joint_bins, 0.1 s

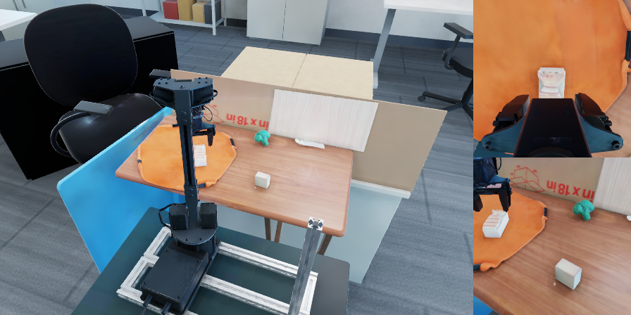R joints 25 8 22 0 58 -5, 279 131 63, 3 1 -100, 51 -86 1, 51. Camera -369 -241 614, 72 28 -64, 37 -93 0

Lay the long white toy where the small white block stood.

128 130 130 128 123 129 255
